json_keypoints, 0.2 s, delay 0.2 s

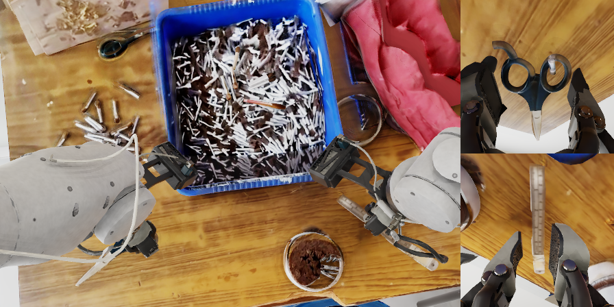R 360 -203 58, 9 9 -99, 67 -74 0, 27. L 386 159 44, 1 0 -100, -82 -57 0, 64. Camera 190 45 962, 31 -5 -95, -15 -99 0
{"right": {"points": [349.3, -213.4, 177.3, 344.5, -185.8, 58.3, 375.9, -220.2, 58.2]}, "left": {"points": [385.1, 158.8, 163.7, 350.9, 134.6, 43.5, 420.5, 182.5, 43.8]}}

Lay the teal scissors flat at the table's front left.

{"right": {"points": [349.5, -213.5, 177.4, 344.6, -185.9, 58.4, 376.2, -220.4, 58.3]}, "left": {"points": [384.0, 159.4, 154.8, 369.0, 138.7, 35.5, 409.5, 153.5, 35.7]}}
